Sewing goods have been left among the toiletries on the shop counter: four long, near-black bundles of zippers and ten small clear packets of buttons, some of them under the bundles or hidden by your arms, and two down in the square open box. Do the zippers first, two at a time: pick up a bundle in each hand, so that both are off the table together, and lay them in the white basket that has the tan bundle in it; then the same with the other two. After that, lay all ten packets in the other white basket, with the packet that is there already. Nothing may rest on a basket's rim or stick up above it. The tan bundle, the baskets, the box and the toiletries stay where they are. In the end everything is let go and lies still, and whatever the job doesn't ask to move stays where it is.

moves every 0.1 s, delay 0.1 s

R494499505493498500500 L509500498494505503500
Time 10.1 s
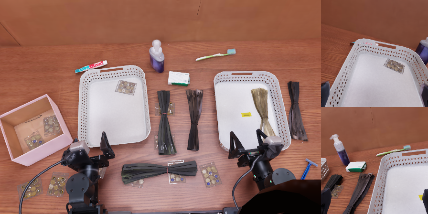C565 R566679312479512597596521519091 L444683308486515598596480517091

R488498509486497501500 L518501496488509506500
R484495512482496500494 L523493494487513509500
R484484514484497501494 L525480495491515510500
R485485516483499501491 L524480495492515511493
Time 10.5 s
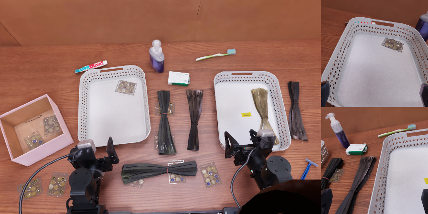C565 R562685314475532591596523518087 L448689305493533594598486512091

R484489516482499500493 L526484495491517511493
R483489517482499500490 L525485495491518512492
R483488519482500499493 L524485495491518512495
R482487520483501499491 L525485496492519511493
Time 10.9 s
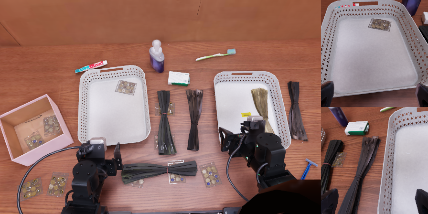C565 R557687318473556578596525515075 L456690303504550587600497496082

R481487521483501498493 L526485496492519511500
R481488521483501498490 L526486497493520511494
R481488522483502497493 L525486497493520510500
R480487522484502497491 L524487497493519510494
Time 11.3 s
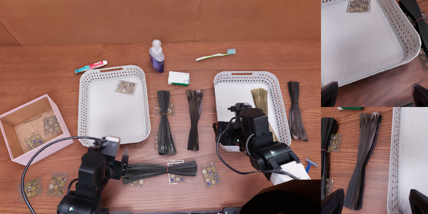C565 R551690321476578558597523510063 L463691300514565575597507476074

R480489523485502496493 L525486497493520510495
R480491523484503495493 L526487498494521510493
R479493522484503494500 L525487499494521510495
R479494523485503494500 L525487498494521509494
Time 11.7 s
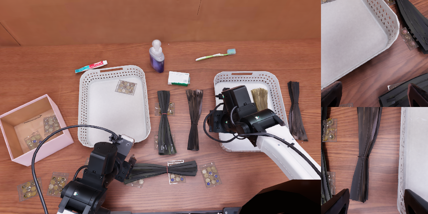C565 R546690325483592536598517504053 L470692297519577560589513456065

R479496523485503493500 L526487498494521509500
R480500523485504493500 L526488498495521508494
R480503522485504492500 L527489499495521508495
R481508521486503492500 L526489498495521508494
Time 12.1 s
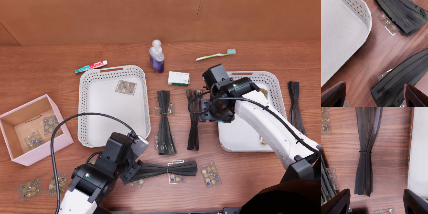C565 R541692329493599512600507500052 L476693295519588544575515436058

R481512521488503493500 L527489499494521508500
R483520519495502496500 L527489499494521508500
R486527517 L528490499494522507500
R490520511 L528491498494522507500
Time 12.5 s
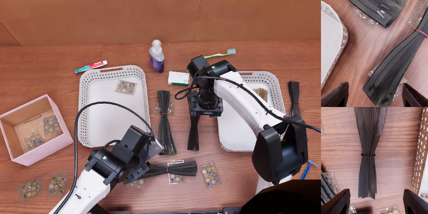C565 R536699334500600498600500497052 L482694293516595528558514420053

R494514506 L528492498494522507500
R498509501 L528493498493521507500
R498508501 L528494498493521507500
R498508501 L528496498493521507500
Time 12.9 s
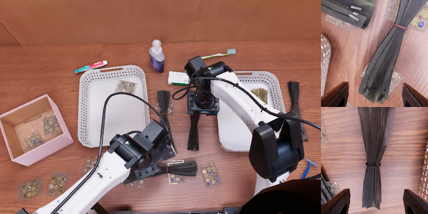C565 R535701336499600500600501497052 L489695290508599513538509408053

R498508501 L528498498492521507500
R498507501 L527501499494518505500
R498507501 L525503499496515502500
R499505500 L521503499497512501500
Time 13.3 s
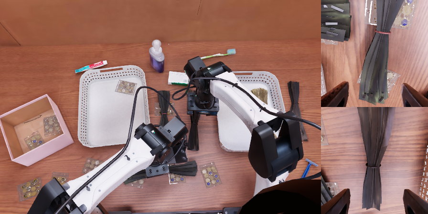C565 R534702336499600499600501497052 L495697289499600502518502402053

R500503500 L517500500498509500500
L515500501500506498500
L513500501501504497500
L512501501501504497500
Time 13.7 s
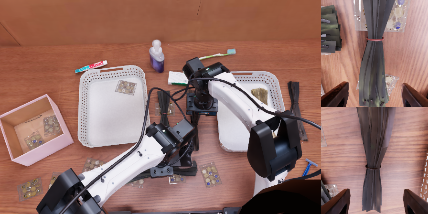C565 R534703336500600499600500496052 L498700288495600499511499401053

L512504501501503497500
L510506500500503498500
L508506499
L505504498
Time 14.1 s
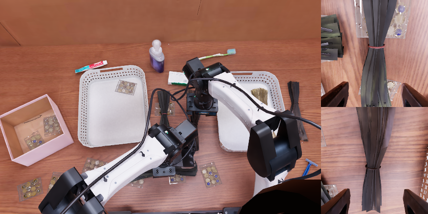C565 R534703336501600499600499496052 L500701289497600500509500400053

L505502497
L505501498
L504501498
L504501498
L503501498
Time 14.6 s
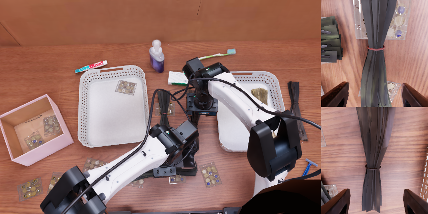C565 R534703336501600499600499496052 L501702289497600500508500400053

L503501498
L502501499
L501500499
hold
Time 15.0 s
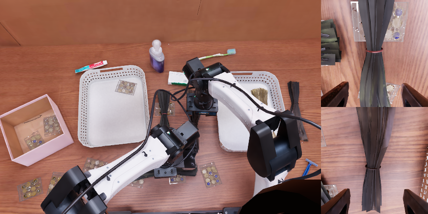C565 R534703336501600499600499496052 L501702289497600499507500400053

hold
R499514499 L497514500501498500500
R499529499 L495528500501497500500
R500538496498499500500 L491537498499496501500
R501538495 L491536499499495502500
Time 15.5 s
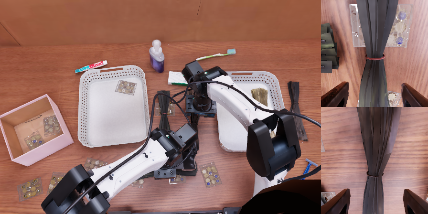C565 R534709337500600501600500497052 L501708289499600501507501400053

R501526496 L492526499499495502500
R501520498 L494521500499496501500
R500516499 L496518501500496500500
R500516499 L496518501500496501500
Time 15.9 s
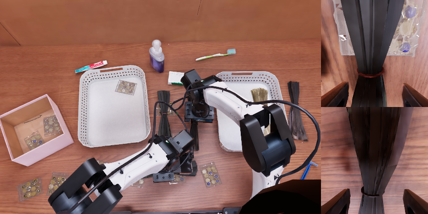C565 R534719336500600500600499497052 L500717288499600500508500400053

R500512498 L495513501499496501500
R500510499 L497510502500497501500
R500508500 L498509502
R500508499 L497509501
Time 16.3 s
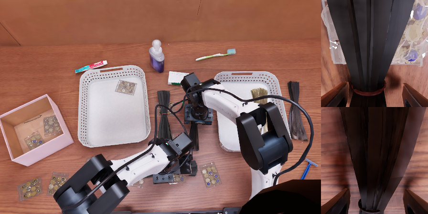C565 R534723336501600499600499497052 L500722288498600500508500400053

R500506499 L496507501
R500507499 L497507501500498501500
R500510499 L498509500
R500510499 L497510500
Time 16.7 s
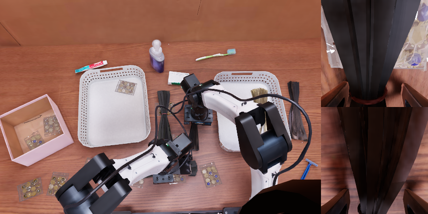C565 R534724336500600500600500497052 L500723288498600500509500400053

R501511498 L497511500499499501500
R501511497 L496511500
R502511497 L496511499
R502511497 L496511499
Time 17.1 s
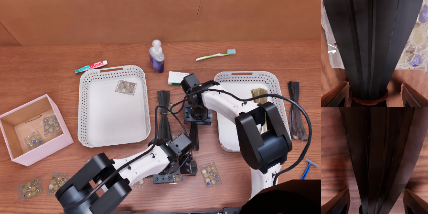C565 R534724336500600500600500497052 L500723288499600501509501400053

R502511497 L496511499
R501511497 L496511499
R502511497 L496511499
R502511497 L496511499
R502511497 L496511499
R502511497 L496511499
R502511497 L496511499
R502511497 L496511499
R501511497 L496511499
R502511497 L496511499
R501511497 L496511499
R499498502500500501460 L500500503500499500460
R497484507503500502460 L505488507502499498460
R498485506502500501469 L503489506502499499468
R498486506502500501478 L505491507502499498478
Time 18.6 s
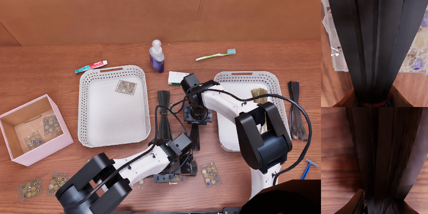C565 R534724337499600501600501497023 L501723288500600501509501400023

R497482508503500502478 L506486508502499498478
R497477508503500502478 L506482508503499498478
R497462507503500502490 L506467508503499497490
R497448508504500502490 L507453509504499496490
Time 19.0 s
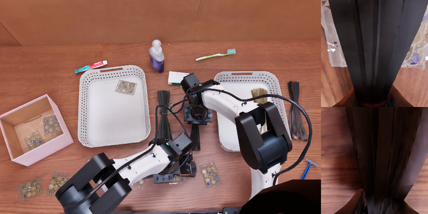C565 R534724336501600499600499497023 L500722287497600499509499400023

R496438510506500503490 L508442510505499495490
R495431512507500504490 L508440509505499495490
R495431511507500504490 L505442507503499497490
R496434510506500503490 L504444506503499497490
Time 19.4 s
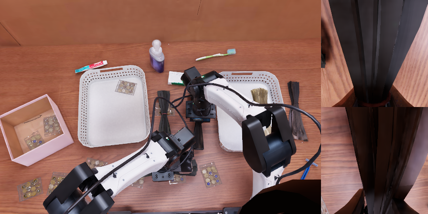C565 R535712334503600494600497497023 L499708286495600497509497400023

R496450510506500503490 L506459509504499496479
R495464511507500504490 L507474509505499495479
R496474509507500504490 L505484507504499496479
R497476507506500503490 L503486506504499496490
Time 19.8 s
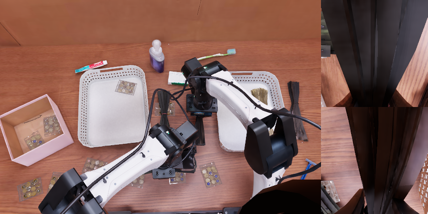C565 R535703335503600494600497497023 L499700287495600497509497400022

R497476507506500503490 L503486506504499496490
R497476507506500503490 L503486506504499497490
R498479506506500503490 L503488506503499497490
R499485504504500502490 L502492504502499498490
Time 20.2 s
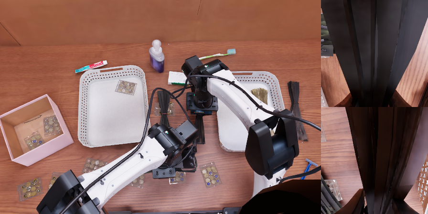C565 R534700336501600497600498497023 L500698287497600499509499400021

R500493501 L500497502
hold
R501502500
hold
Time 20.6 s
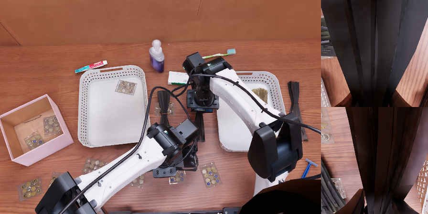C565 R534697337500600500600500497023 L501696288498600500509500400021

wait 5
R509490502 L500502501499499501490
R519478504498500500490 L501504502498497501490
R520476508 L502505502498497502490
R528481511 L502507502497496502490
R533489508499499501490 L502508503496495502490
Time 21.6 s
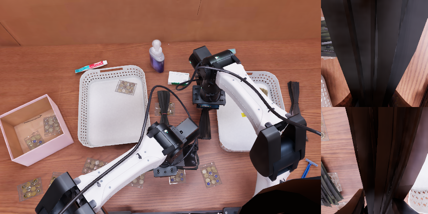C565 R539691337501600498600499496023 L501695288499600500510500400021

R540495504497498501490 L502508503496495502490
R542498505498498501490 L503507503496495502490
R540505504498497502490 L504506502496495501490
R539510502497497502490 L504507502495495501490
